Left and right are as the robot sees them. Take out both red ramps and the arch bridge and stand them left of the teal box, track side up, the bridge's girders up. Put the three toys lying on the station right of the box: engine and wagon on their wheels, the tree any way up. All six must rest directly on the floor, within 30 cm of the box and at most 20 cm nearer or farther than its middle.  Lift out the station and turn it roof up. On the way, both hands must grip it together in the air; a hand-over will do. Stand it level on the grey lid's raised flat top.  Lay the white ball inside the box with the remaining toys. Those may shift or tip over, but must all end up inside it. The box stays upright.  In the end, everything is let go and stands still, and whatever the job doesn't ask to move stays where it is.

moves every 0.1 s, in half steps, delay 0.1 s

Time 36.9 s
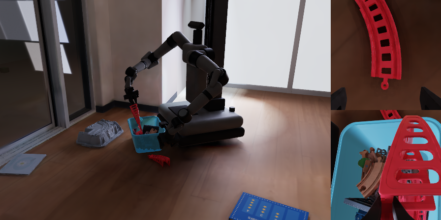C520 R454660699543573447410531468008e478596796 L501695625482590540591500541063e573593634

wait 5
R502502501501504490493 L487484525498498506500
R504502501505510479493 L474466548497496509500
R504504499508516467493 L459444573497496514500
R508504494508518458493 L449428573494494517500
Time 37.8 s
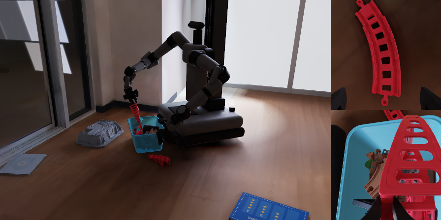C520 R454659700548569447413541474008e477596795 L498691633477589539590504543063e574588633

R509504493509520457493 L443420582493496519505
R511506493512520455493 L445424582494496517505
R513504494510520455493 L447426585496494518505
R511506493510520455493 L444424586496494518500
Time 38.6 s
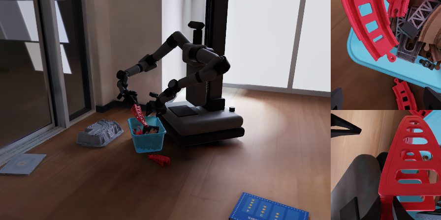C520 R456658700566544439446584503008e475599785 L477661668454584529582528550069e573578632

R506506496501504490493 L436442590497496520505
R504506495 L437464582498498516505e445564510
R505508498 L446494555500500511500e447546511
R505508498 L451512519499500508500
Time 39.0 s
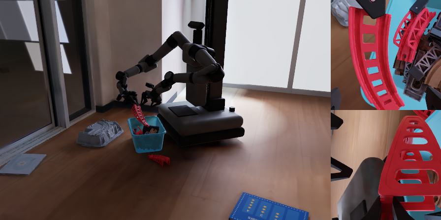C520 R456658699566541438451587506008e475599783 L468653687446579528578535552073e566588634

R505508498 L468512495496498505500
R505508498 L489508500
R504508499 L497502503
R503506499 L496500501
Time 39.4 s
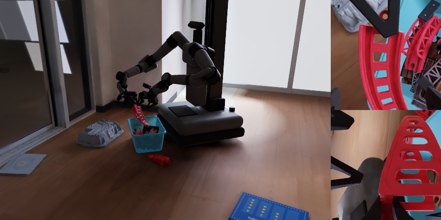C520 R456658699567541438452587505008e475599783 L463654687444578527577538552073e562591635

R502504501 L494502498
L494502498
L496500501
R499504502
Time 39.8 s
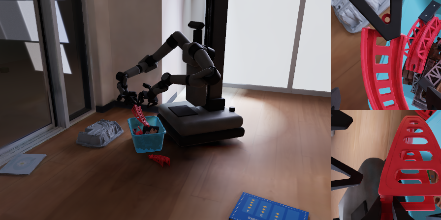C520 R457658699567540437452588505008e475600783 L463654688443578527577538552073e562592635

R499504502
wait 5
L488522504501498503500
L480538508503496503500
L483540511
L490534516e482516509
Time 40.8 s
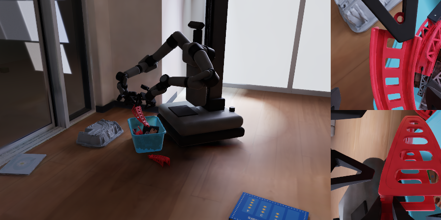C520 R457658699567540437452588505008e475600783 L459657687441577525575540553073e560595636

L487526512e481508506
L484516509
L481506506
L489512507
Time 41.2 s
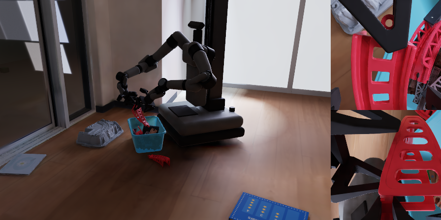C520 R457658699567540437452588505008e475600783 L457663689442577526575538553073e557598637

L492514506
L493514508
L495516509e489502502
L497514508e490498503
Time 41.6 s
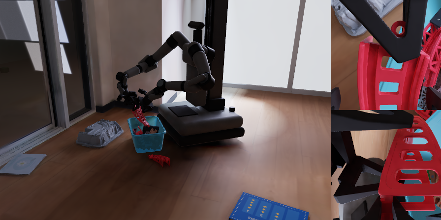C520 R457658699567540437452588505008e475600783 L455665689441577526575539553073e555600638

L497504503502500501460
L495496502501500503460
L497500501501500503460
L499502502502500501460
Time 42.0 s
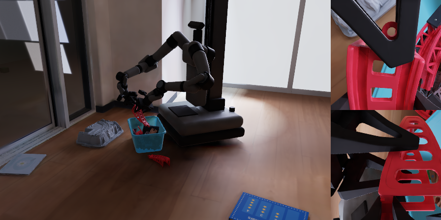C520 R457658699567540438452588505008e475600783 L455666690442577527575539553045e554600639

L499500502502500501460
L499500502502498501460
hold
hold
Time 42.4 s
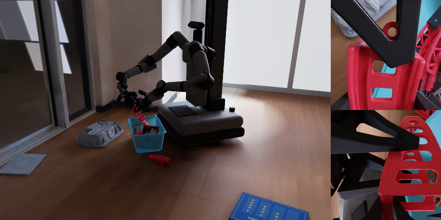C520 R457658699567540438452588505008e475600783 L455666690442577527575538554045e554600639

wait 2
R500502500500500500522
R500502500500500500522
R500502500500500500517
L503506503
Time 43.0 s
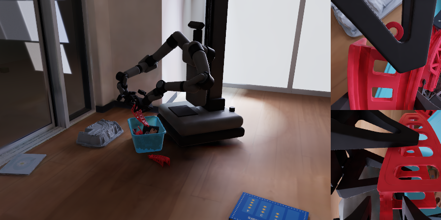C520 R457658699567540437452588505027e475600783 L454665690441576526574539554044e554600638

L504506501
L504506501
L502504501
R484494516 L502504501
R468484531 L502504501
R460482535 L502514469500498494490
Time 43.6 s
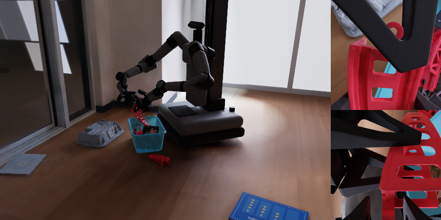C520 R456657700568539437454589505028e475599783 L454665690441576526574539554044e554599638

R461482531 L501524437500494489490
R488502523504494514500 L502536392498490480490
R505522523506488525500 L506546369498486476490
R520538528508482537505 L506544364500486477490
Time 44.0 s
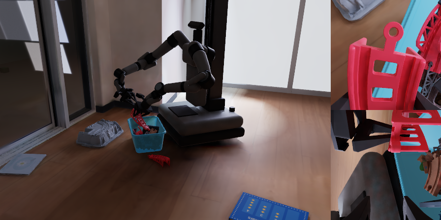C520 R451655706566544439448585505028e475595786 L454670677447581525575532558044e555598637

R522546533509480546505 L502538367499486478490
R524554540511480548505 L502546374500486477490
R523556542511482546500 L500554379500486475490
R522552540511482546500 L496582416502486475490
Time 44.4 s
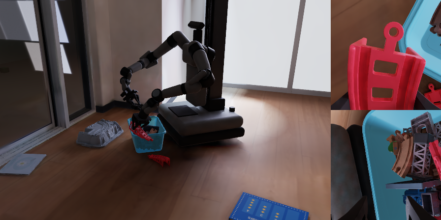C520 R456663711556567452423564500033e477594795 L456680649459589519573519566044e554597637

R523550538511480548500 L493604449502486475490
R523548536511480548506 L495622490504490476490
R521546535509480546506 L495626513505490479490
R521546535509480546506 L495608521505492485490
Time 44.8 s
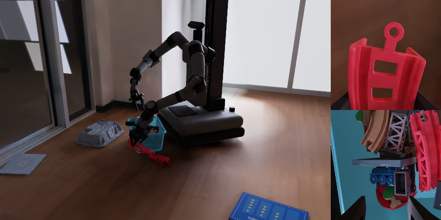C520 R460672718535587464406534491037e480593803 L455701636473595514567508573044e543606644

R521546535511480548500 L496590522505494487490
R526548535509480546500 L497568516505498493490
R527546533509480546500 L497554514
R517552525508484539500 L500542513
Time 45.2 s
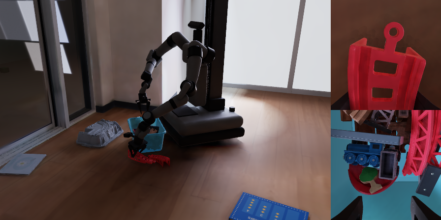C520 R465681724507596474403501478041e483594807 L454717638478597514565503576044e533615654

R514556515507488528500 L505534510
R503554503504494514500 L503520510503500499519
R503548491 L503510510503500499519
R501528490 L504506506503500499517
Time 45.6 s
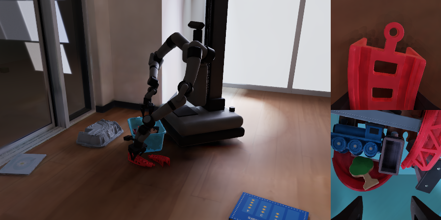C520 R467692727493597478405486470041e485597807 L454722638478597515565503576052e530617658

R501510492 L505506504
R498502495 L506488500
R498500493 L509468499
R498500493 L510444491
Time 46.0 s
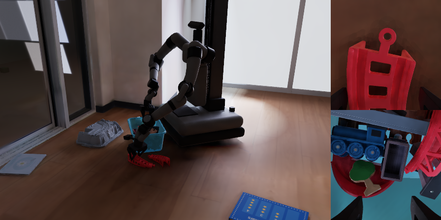C520 R467694727493597478405487470041e485599806 L454720641478596517565501576061e531616656

R498500495 L514434479
R497502497 L506418477
L501410479
L502428484
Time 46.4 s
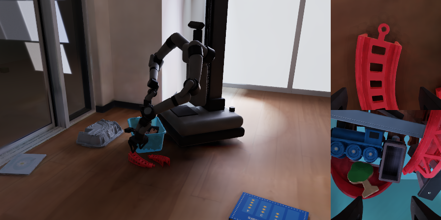C520 R467694726493597477406486470041e485600806 L456707641479596517565500576061e538610648

L503450484
L508478490
L506496496
L503500497
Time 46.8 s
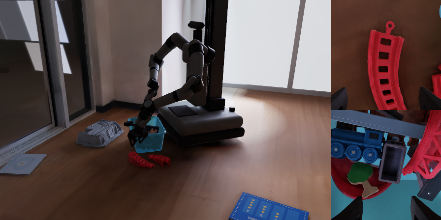C520 R467694726493597477406486470041e485600805 L456698639479596516565502576061e541605644

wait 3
R496526494502498505500
R489550490505496510500
R496560486502498505500
R505556485
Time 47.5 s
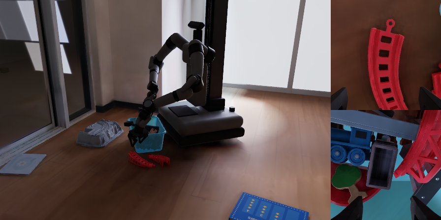C520 R464699725488597479407482469041e485603803 L456698638479596516565501576061e541605644

R504542489
R498528493
R498514495500500500460
R501506498500500500460
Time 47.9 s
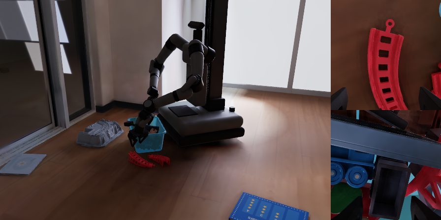C520 R464707723489597479407482469034e486608799 L456698638479596516565501576061e541604644

R501502498500500500473
R500502500500500500476
R500502500500500500476
R500502500500500500476
R500484500
R500466500
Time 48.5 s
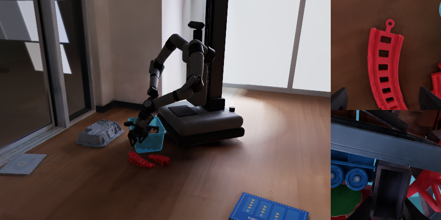C520 R464707723489597479407482469025e486608799 L456698638479596516565501576061e541604644

R501444503
R493432508
R497422509
R499418510
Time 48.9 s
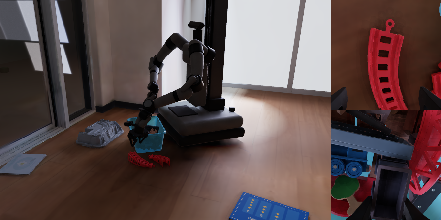C520 R464695722488597478407481469025e485603802 L456698638479596516565501576061e541604644

R497434509
R497452509
R500478511
R501494509
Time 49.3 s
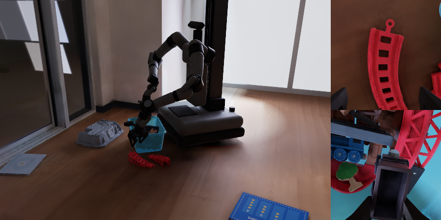C520 R464683722488597478407481469024e483596804 L456698638479596516565501576061e541604644

R502502507
R502502507
R502502507
R502502507
R502502505
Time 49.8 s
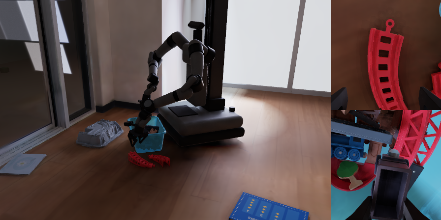C520 R464682723488597478407481469024e483595805 L456698638479596516565501576061e541604644

R501502503
hold
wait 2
R502492530499506497490 L497482520502506494500
R500482561498512495490 L494462542506514489500
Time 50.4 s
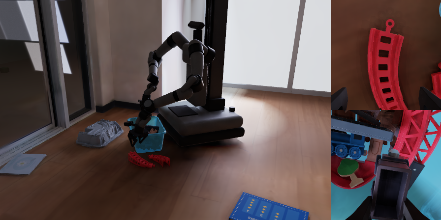C520 R465682724489597479407482469024e484594807 L457698639480597517565500576061e541604644

R491486603496526494490 L479448577511522487492
R487494627494536492490 L473450599512524483492
R499520640496540488490 L470462621513528481489
R501534640496540488490 L466472630515530482494
